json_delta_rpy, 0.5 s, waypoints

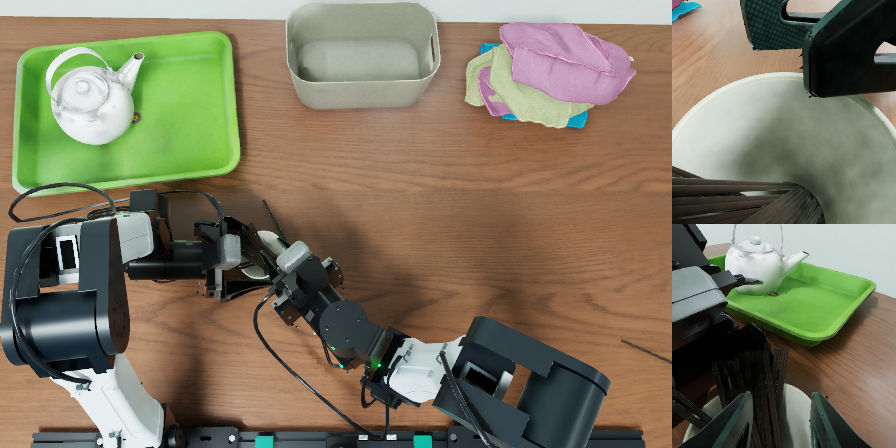R 270 99 126, 77 62 -15, 63 -77 6, 25. L 275 119 64, 6 -97 -23, -100 -7 0, 66. Camera 44 39 904, 33 -3 -94, -1 -100 3

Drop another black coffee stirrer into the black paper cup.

{"right": {"position": {"x": -17.0, "y": -85.6, "z": 23.4}, "rotation": {"roll": -7.7, "pitch": 10.5, "yaw": 0.7}, "grip": 0.29}, "left": {"position": {"x": -0.1, "y": 0.1, "z": -0.3}, "rotation": {"roll": 0.1, "pitch": 0.0, "yaw": 0.0}, "grip": 0.72}}
